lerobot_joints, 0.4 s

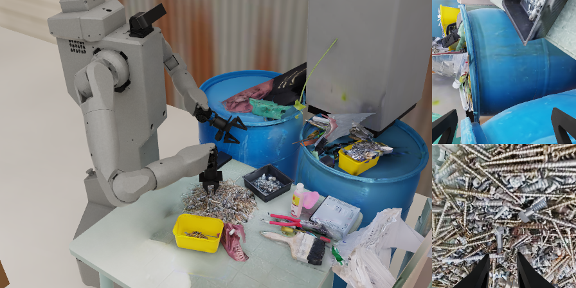R joints -36 -38 73 106 40 -41 80, 405 -54 40, 1 0 -100, 91 41 1, 26. L joints -18 55 -28 -125 -46 44 5, 444 252 163, 93 0 -37, -37 1 -93, 89. Camera 949 -1442 1317, -29 77 -56, 94 35 0
{"right_j1.pos": -35.5, "right_j2.pos": -38.3, "right_j3.pos": 73.4, "right_j4.pos": 106.0, "right_j5.pos": 39.9, "right_j6.pos": -40.5, "right_j7.pos": 80.2, "right_grip.pos": 29, "left_j1.pos": -18.2, "left_j2.pos": 55.1, "left_j3.pos": -28.3, "left_j4.pos": -125.4, "left_j5.pos": -45.5, "left_j6.pos": 43.7, "left_j7.pos": 4.9, "left_grip.pos": 99}

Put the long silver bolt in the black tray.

{"right_j1.pos": -34.5, "right_j2.pos": -37.8, "right_j3.pos": 73.4, "right_j4.pos": 104.6, "right_j5.pos": 39.6, "right_j6.pos": -39.6, "right_j7.pos": 78.6, "right_grip.pos": 29, "left_j1.pos": -18.2, "left_j2.pos": 55.1, "left_j3.pos": -28.3, "left_j4.pos": -125.4, "left_j5.pos": -45.5, "left_j6.pos": 43.7, "left_j7.pos": 4.9, "left_grip.pos": 99}
